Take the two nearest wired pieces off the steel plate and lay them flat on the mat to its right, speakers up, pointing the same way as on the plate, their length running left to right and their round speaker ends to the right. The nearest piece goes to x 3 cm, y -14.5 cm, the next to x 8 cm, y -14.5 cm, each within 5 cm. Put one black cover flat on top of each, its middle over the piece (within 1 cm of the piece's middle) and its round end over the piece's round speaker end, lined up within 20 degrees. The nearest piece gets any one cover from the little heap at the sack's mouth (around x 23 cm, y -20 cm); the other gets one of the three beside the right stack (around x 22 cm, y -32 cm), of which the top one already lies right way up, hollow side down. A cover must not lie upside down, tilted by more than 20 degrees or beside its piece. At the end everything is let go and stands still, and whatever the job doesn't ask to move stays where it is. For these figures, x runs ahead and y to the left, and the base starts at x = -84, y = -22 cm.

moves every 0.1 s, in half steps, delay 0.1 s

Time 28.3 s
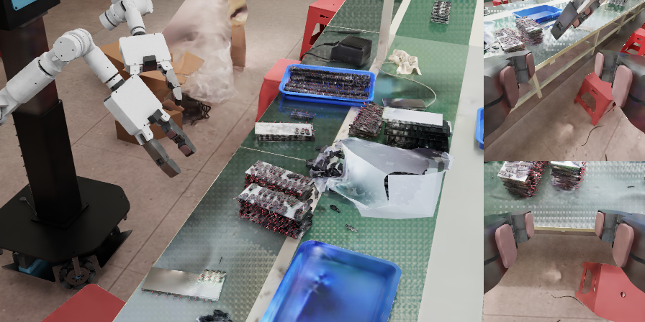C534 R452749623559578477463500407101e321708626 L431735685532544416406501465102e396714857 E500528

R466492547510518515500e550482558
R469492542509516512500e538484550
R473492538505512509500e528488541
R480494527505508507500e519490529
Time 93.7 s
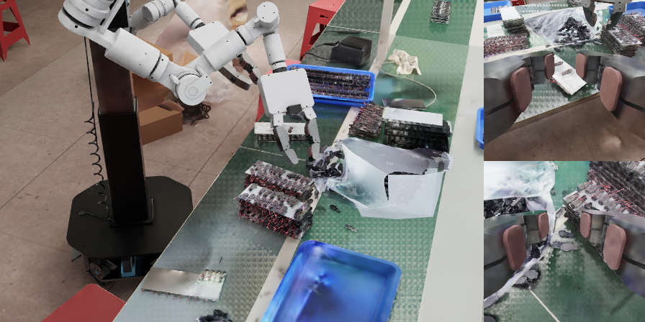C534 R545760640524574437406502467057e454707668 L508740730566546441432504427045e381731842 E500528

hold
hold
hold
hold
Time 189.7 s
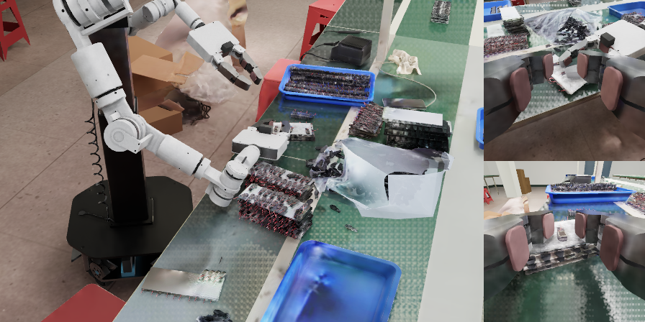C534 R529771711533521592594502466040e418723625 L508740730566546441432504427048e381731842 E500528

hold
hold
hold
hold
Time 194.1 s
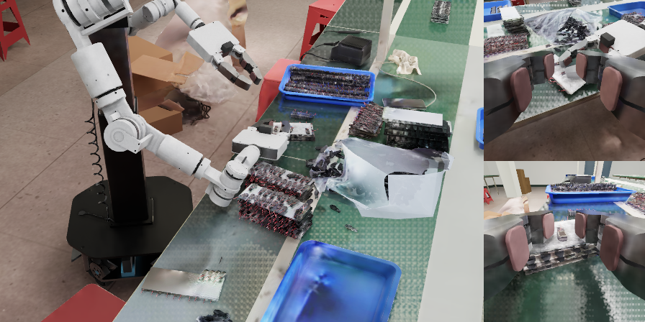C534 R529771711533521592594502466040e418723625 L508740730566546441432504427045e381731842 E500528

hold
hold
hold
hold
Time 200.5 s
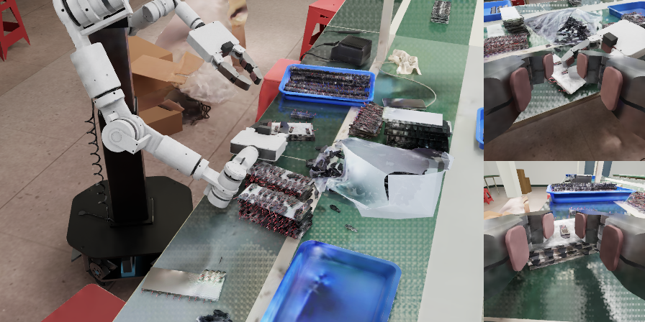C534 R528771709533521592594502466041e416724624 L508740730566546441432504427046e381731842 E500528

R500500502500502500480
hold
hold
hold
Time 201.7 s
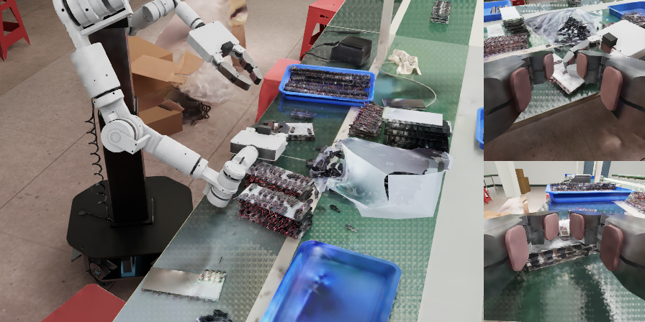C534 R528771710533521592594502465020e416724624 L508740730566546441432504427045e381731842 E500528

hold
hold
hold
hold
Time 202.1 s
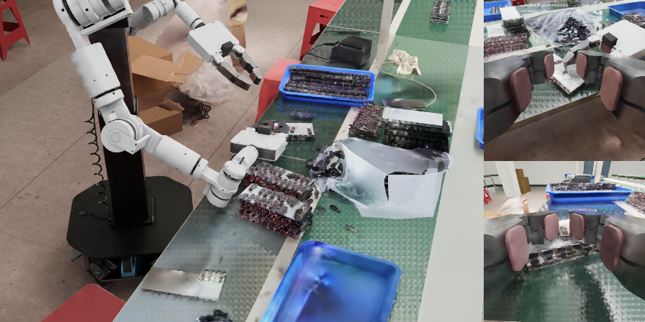C534 R528771710533521592594502465020e416724624 L508740730566546441432504427045e381731842 E500528

hold
hold
hold
hold
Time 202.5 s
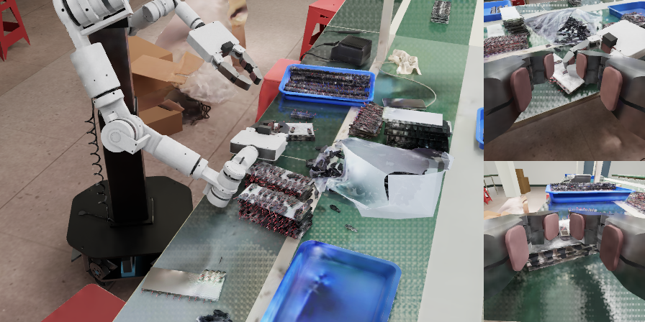C534 R528771710533521592594502465020e416724624 L508740730566546441432504427045e381731842 E500528

hold
hold
hold
hold
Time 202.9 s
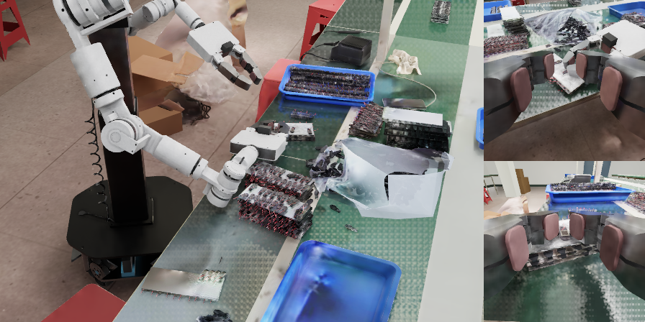C534 R528771710533521592594502465020e416724624 L508740730566546441432504427045e381731842 E500528

hold
hold
hold
hold
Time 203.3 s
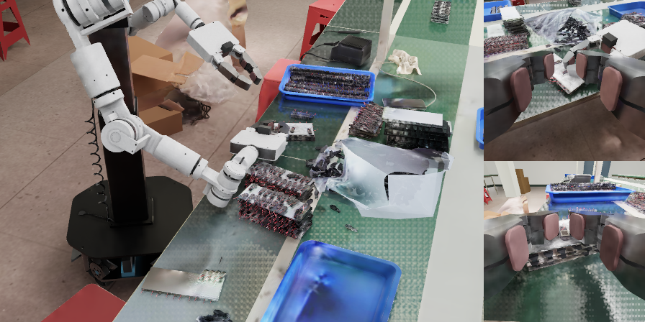C534 R528771710533521592594502465020e416724624 L508740730566546441432504427045e381731842 E500528

hold
hold
hold
hold
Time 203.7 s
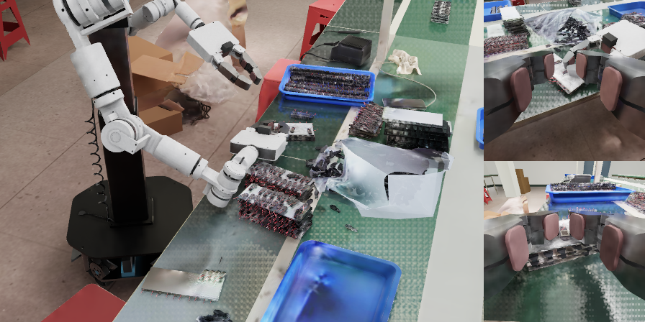C534 R528771710533521592594502465020e416724624 L508740730566546441432504427046e381731842 E500528

hold
hold
hold
hold
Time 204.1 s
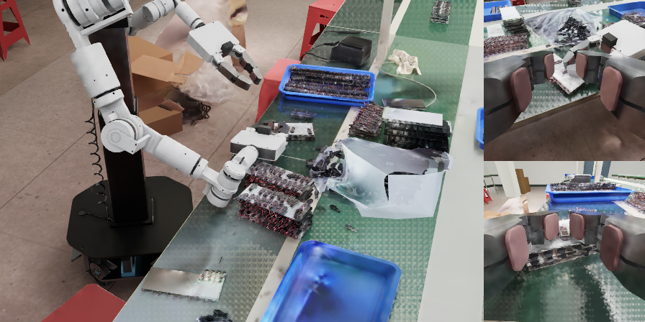C534 R528771710533521592594502465020e416724624 L508740730566546441432504427046e381731842 E500528

hold
hold
hold
hold
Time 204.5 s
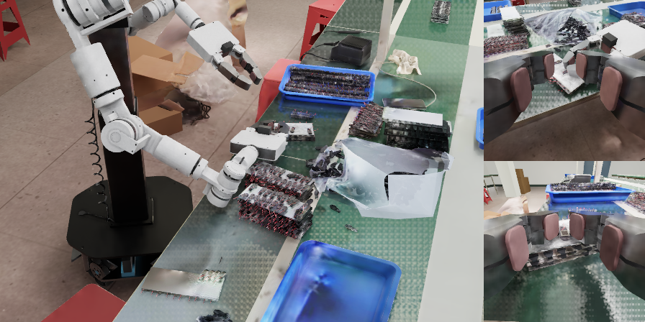C534 R528771710533521592594502465020e416724624 L508740730566546441432504427046e381731842 E500528

hold
hold
hold
hold
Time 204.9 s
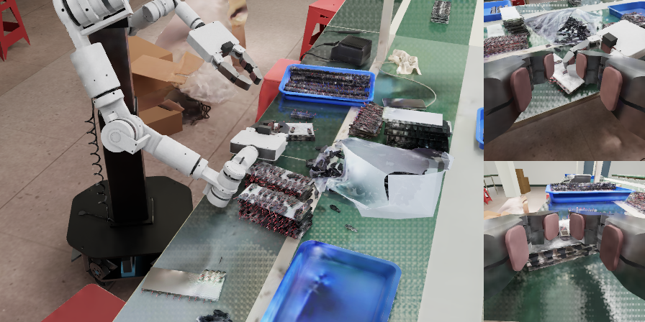C534 R528771710533521592594502465020e416724624 L508740730566546441432504427046e381731842 E500528

hold
hold
hold
hold
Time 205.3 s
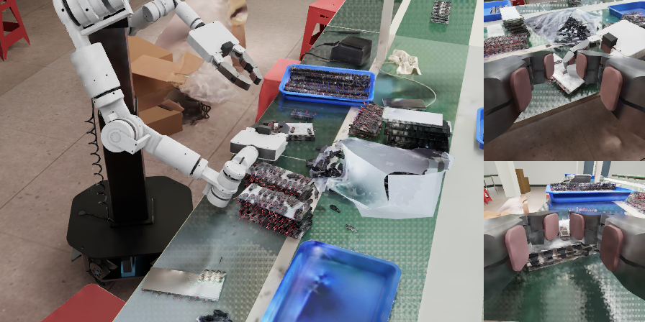C534 R528771710533521592594502465020e416724624 L508740730566546441432504427047e381731842 E500528

hold
hold
hold
hold
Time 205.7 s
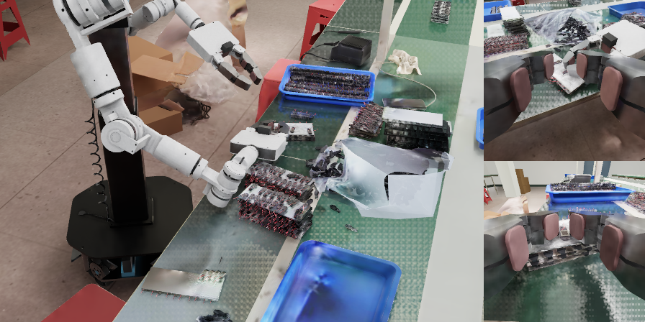C534 R528771710533521592594502465020e416724624 L508740730566546441432504427047e381731842 E500528

hold
hold
hold
hold
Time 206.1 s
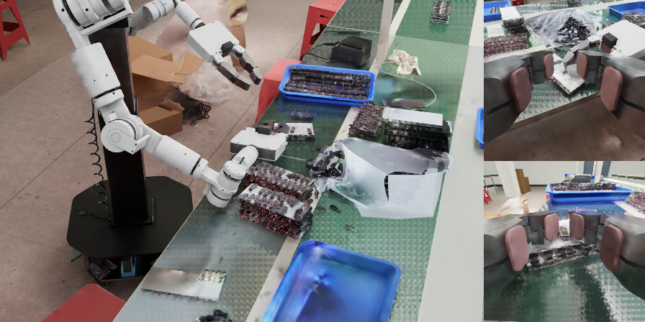C534 R528771710533521592594502465020e416724624 L508740730566546441432504427047e381731842 E500528

hold
hold
hold
hold
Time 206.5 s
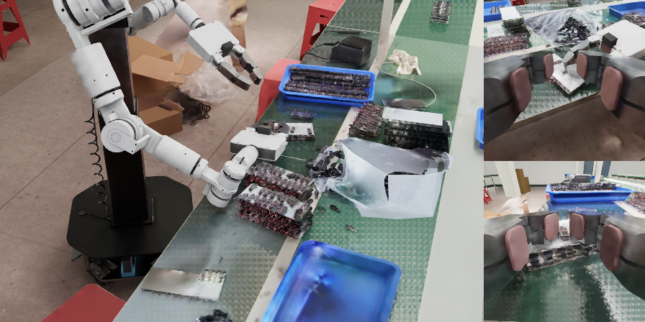C534 R528771710533521592594502465020e416724624 L508740730566546441432504427047e381731842 E500528

hold
hold
hold
hold
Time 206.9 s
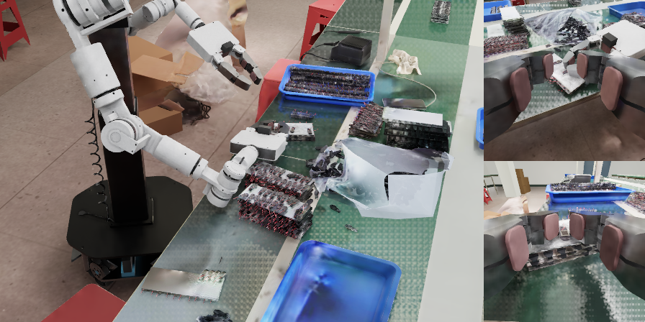C534 R528771710533521592594502465020e416724624 L508740730566546441432504427048e381731842 E500528

hold
hold
hold
hold
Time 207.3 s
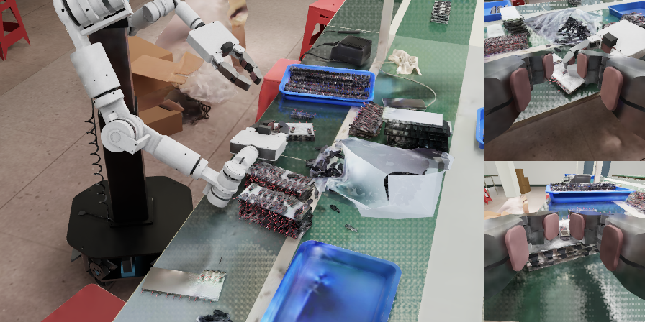C534 R528771710533521592594502465020e416724624 L508740730566546441432504427048e381731842 E500528

hold
hold
hold
hold
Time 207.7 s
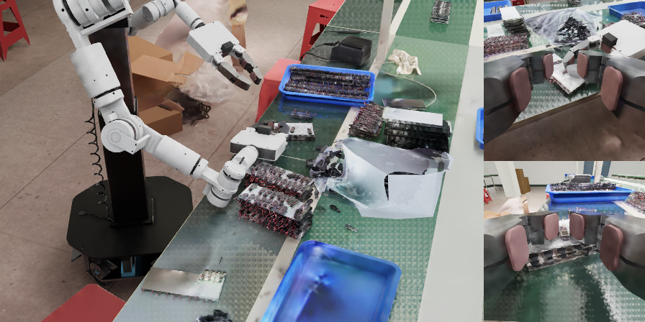C534 R528771710533521592594502465020e416724624 L508740730566546441432504427047e381731842 E500528

hold
hold
hold
hold
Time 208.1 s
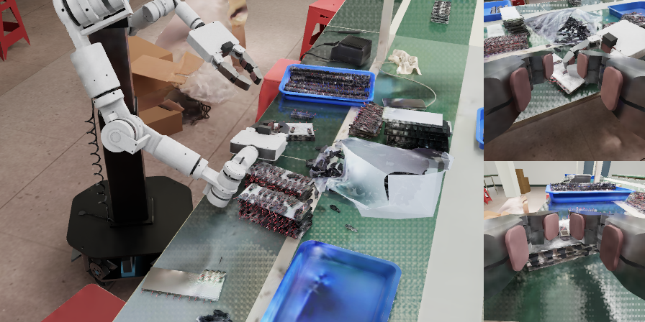C534 R528771710533521592594502465020e416724624 L508740730566546441432504427047e381731842 E500528

hold
hold
hold
hold
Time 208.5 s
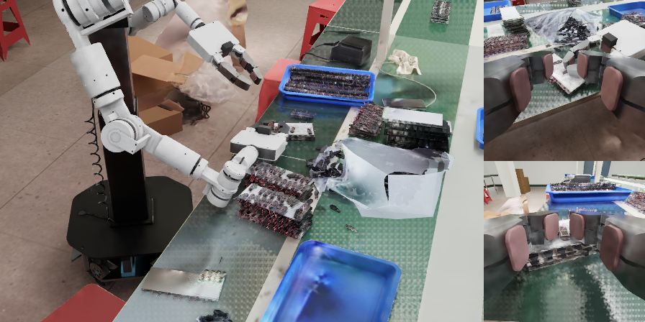C534 R528771710533521592594502465020e416724624 L508740730566546441432504427047e381731842 E500528

hold
hold
hold
hold
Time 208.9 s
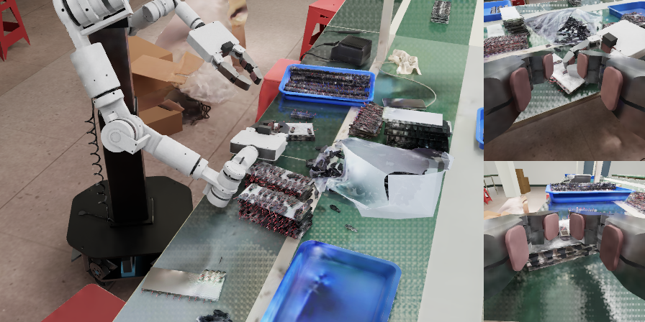C534 R528771710533521592594502465020e416724624 L508740730566546441432504427047e381731842 E500528

hold
hold
hold
hold
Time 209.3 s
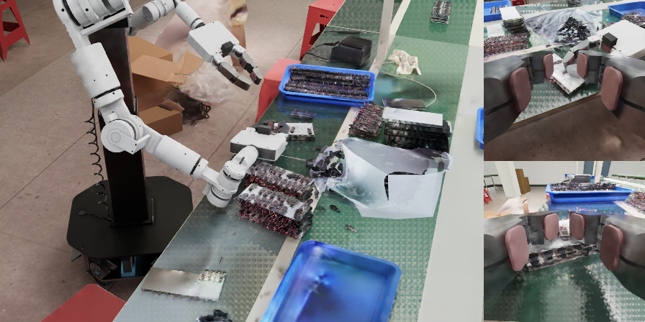C534 R528771710533521592594502465020e416724624 L508740730566546441432504427046e381731842 E500528

hold
hold
hold
hold
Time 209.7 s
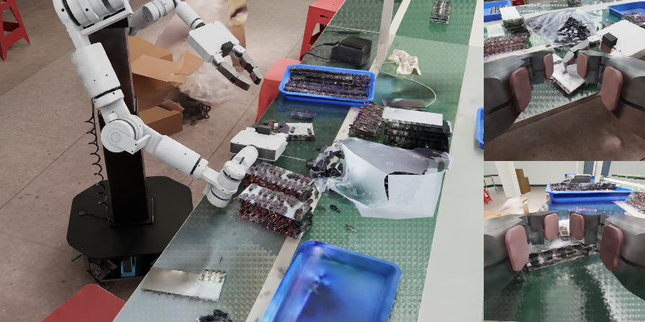C534 R528771710533521592594502465020e416724624 L508740730566546441432504427046e381731842 E500528

hold
hold
hold
hold
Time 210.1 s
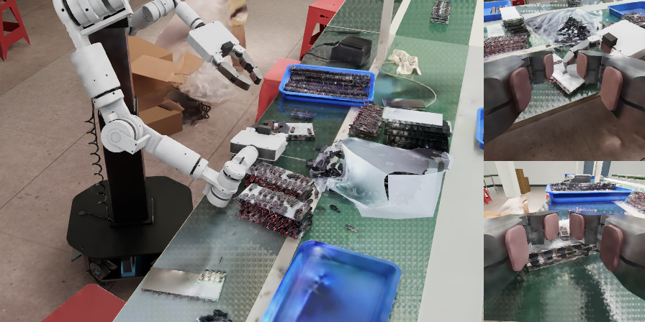C534 R528771710533521592594502465020e416724624 L508740730566546441432504427046e381731842 E500528

hold
hold
hold
hold
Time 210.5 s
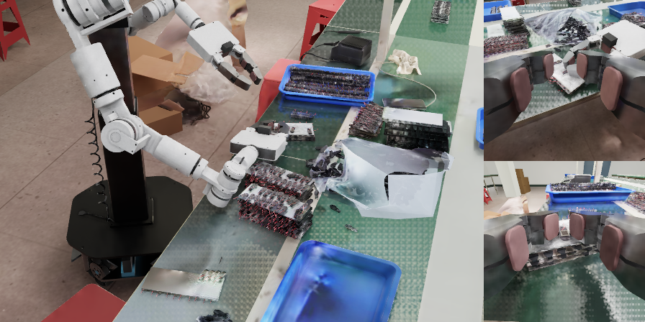C534 R528771710533521592594502465020e416724624 L508740730566546441432504427046e381731842 E500528

hold
hold
hold
hold
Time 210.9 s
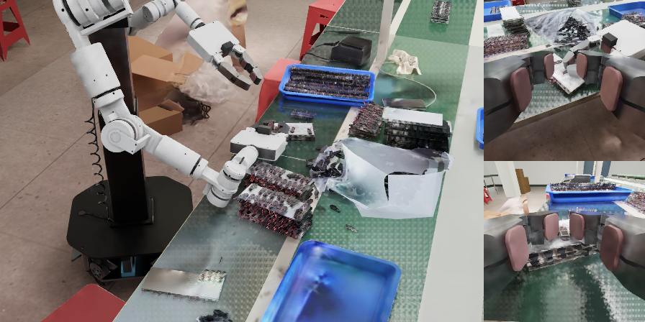C534 R528771710533521592594502465020e416724624 L508740730566546441432504427045e381731842 E500528

hold
hold
hold
hold
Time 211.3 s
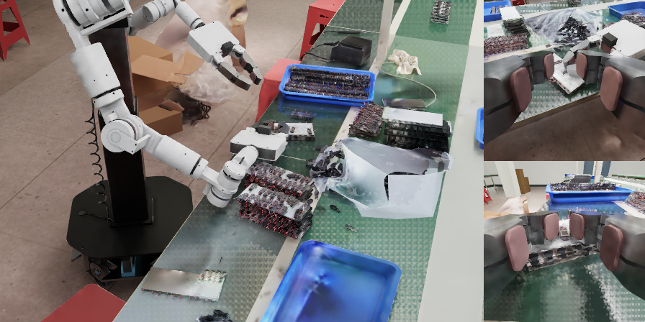C534 R528771710533521592594502465020e416724624 L508740730566546441432504427045e381731842 E500528

hold
hold
hold
hold
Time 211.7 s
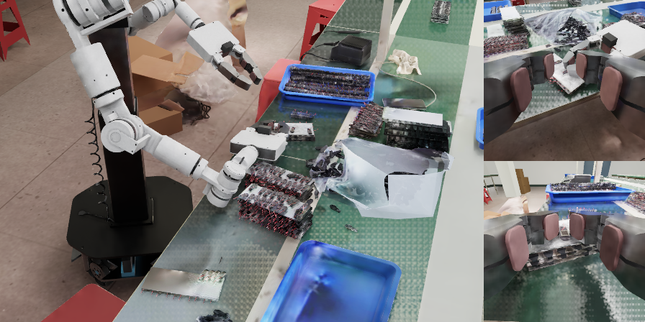C534 R528771710533521592594502465020e416724624 L508740730566546441432504427045e381731842 E500528

hold
hold
hold
hold
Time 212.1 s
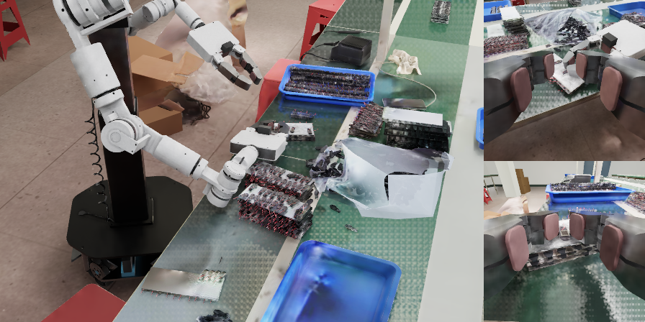C534 R528771710533521592594502465020e416724624 L508740730566546441432504427045e381731842 E500528

hold
hold
hold
hold
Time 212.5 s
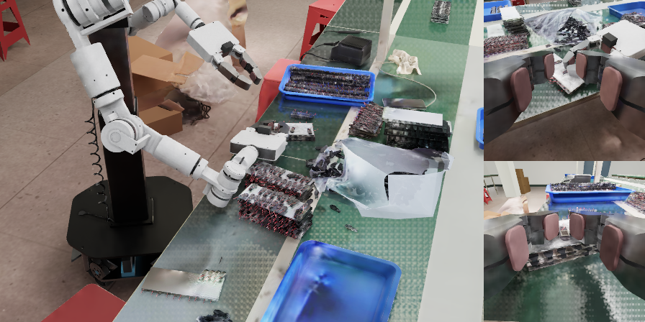C534 R528771710533521592594502465020e416724624 L508740730566546441432504427045e381731842 E500528

hold
hold
hold
hold
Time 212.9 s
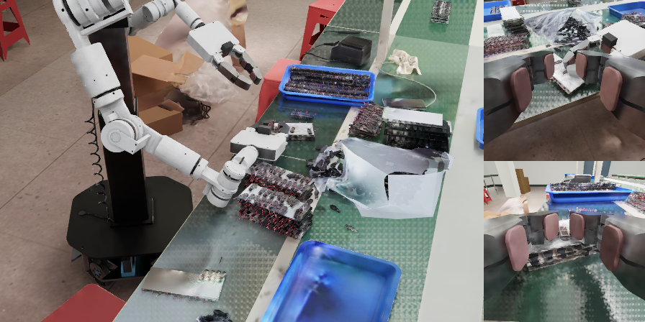C534 R528771710533521592594502465020e416724624 L508740730566546441432504427046e381731842 E500528

hold
hold
hold
hold
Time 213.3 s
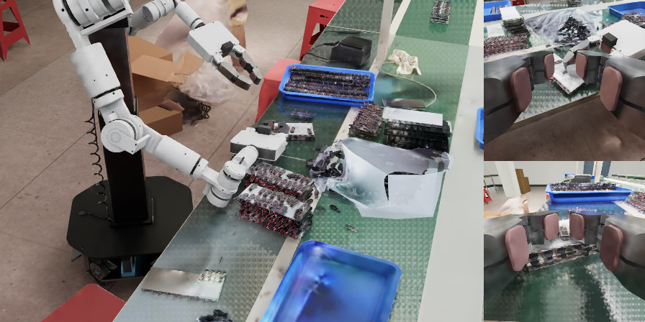C534 R528771710533521592594502465020e416724624 L508740730566546441432504427046e381731842 E500528

hold
hold
hold
hold
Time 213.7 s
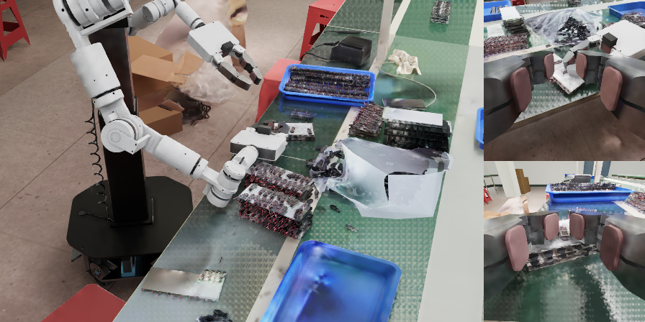C534 R528771710533521592594502465020e416724624 L508740730566546441432504427046e381731842 E500528

hold
hold
hold
hold
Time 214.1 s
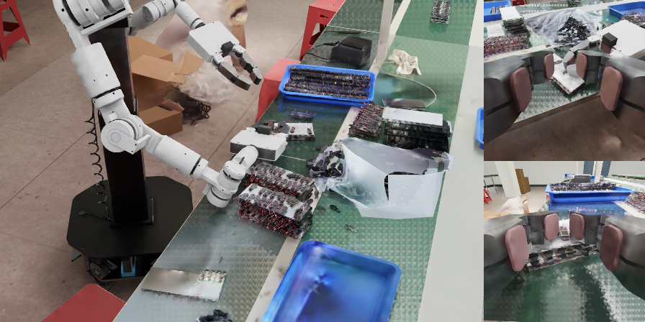C534 R528771710533521592594502465020e416724624 L508740730566546441432504427047e381731842 E500528

hold
hold
hold
hold
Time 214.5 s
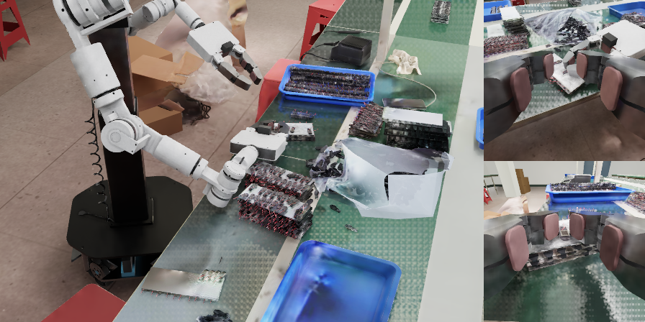C534 R528771710533521592594502465020e416724624 L508740730566546441432504427047e381731842 E500528

hold
hold
hold
hold
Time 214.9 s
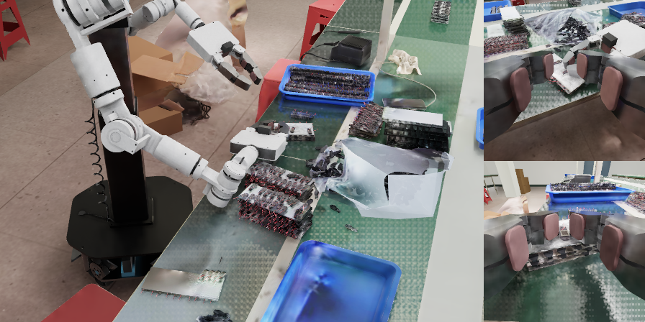C534 R528771710533521592594502465020e416724624 L508740730566546441432504427047e381731842 E500528

hold
hold
R499494496
R499488490
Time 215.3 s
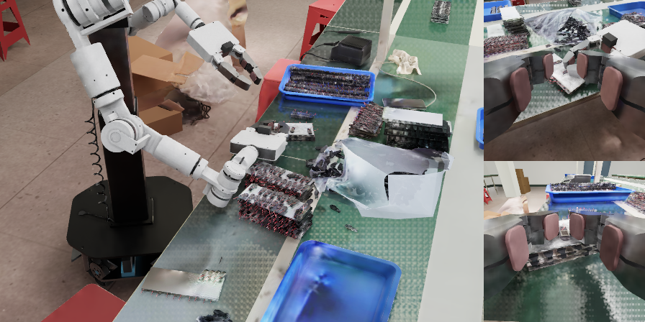C534 R528771710533521592594502465020e415724624 L508740730566546441432504427048e381731842 E500528

R492486485496500501500
R486486482492500503500
R482486482492500503500
R482486480492502503500
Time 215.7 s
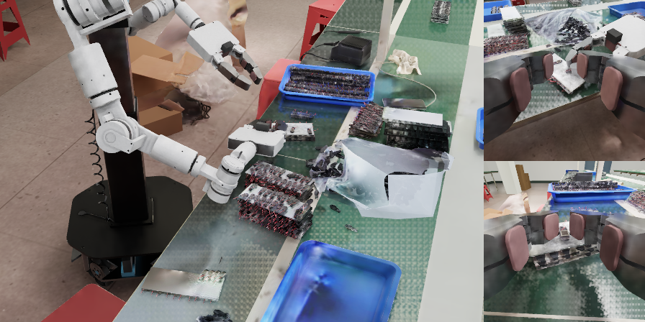C534 R526768708532525591594503466020e412724621 L508740730566546441432504426048e381731842 E500528

R482486480492502503500
R486490486494500501500
R486500484494500501500
R482506480494502501500
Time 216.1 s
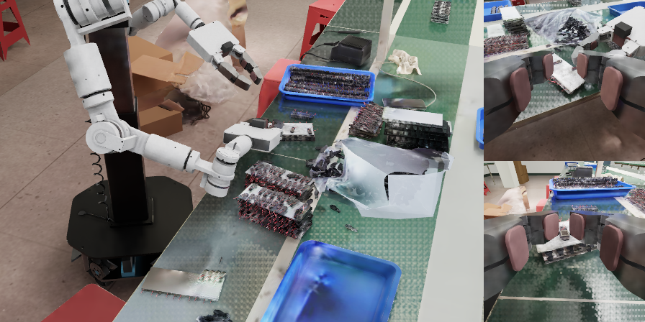C534 R523766705533531589594503465020e407723617 L508740730566546441432504426048e381731842 E500528

R481506477494502501500
R480506479494502503500
R482506480492502503500
R480508479492500503500
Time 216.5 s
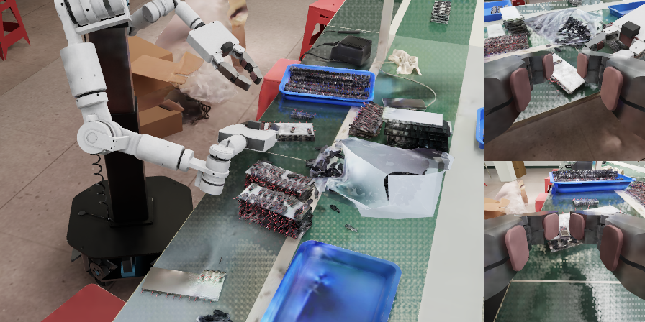C534 R519767700534535587593502463020e402722613 L508740730566546441432504426048e381731842 E500528

R486504484
R491508489498500502500
R491514489496502501500
R491516489494502501500
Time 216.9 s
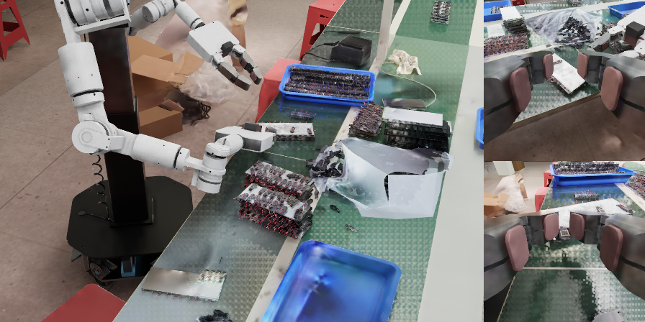C534 R517769697533539586593502463020e400721611 L508740730566546441432504426048e381731842 E500528

R489514491
R491512491498500502500
R493512491496500501500
R495508493
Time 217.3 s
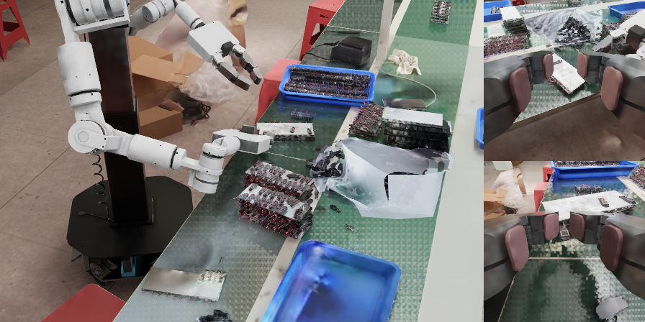C534 R515772695533542584593502462020e397720610 L508740730566546441432504426047e381731842 E500528

R495508493498500502500
R495508493
R495506495498502502500
R495506495
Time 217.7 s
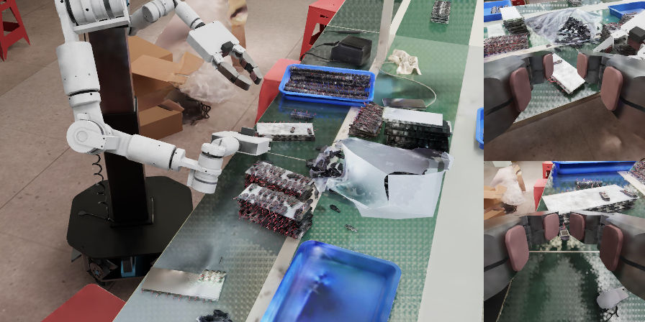C534 R514774694533544584593502462020e397720609 L508740730566546441432504426048e381731842 E500528

R496504498
R500504500
R500504500
R498504502
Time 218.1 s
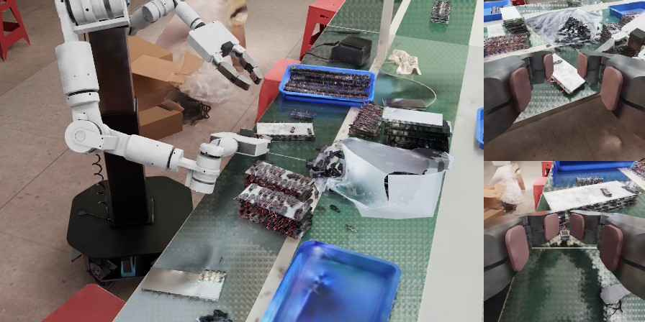C534 R513775693533545583592502462020e396720609 L508740730566546441432504426046e381731842 E500528

R498506502
R500506502
R500504502
R500502502
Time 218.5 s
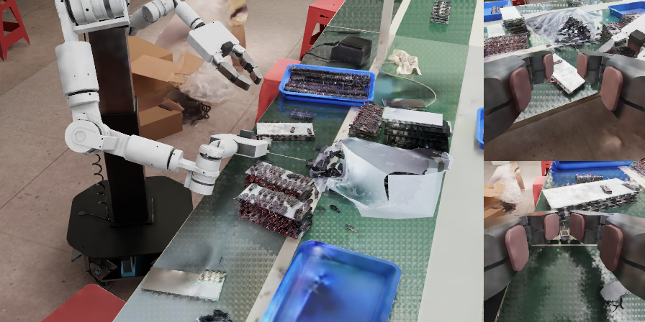C534 R513776693534545583592502461020e395720609 L508740730566546441432504426047e381731842 E500528

R500504502
R500504502
R498504502
hold
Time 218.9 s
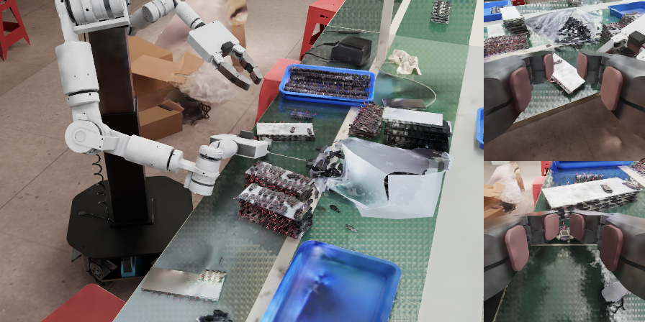C534 R513777693534545583592502461020e395720609 L508740730566546441432504426046e381731842 E500528

R500502500
R504502501
R504502501
R502502502
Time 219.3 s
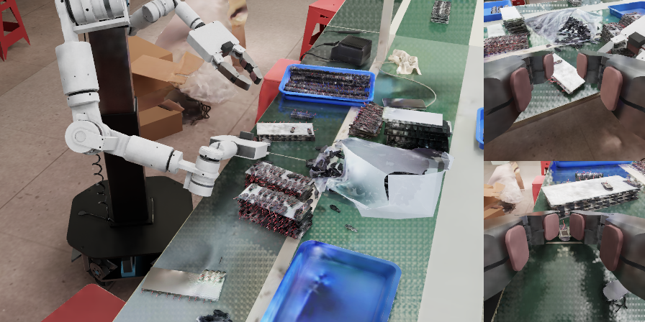C534 R513778693534545583592502461020e395720610 L508740730566546441432504426046e381731842 E500528

R502500502
hold
hold
hold
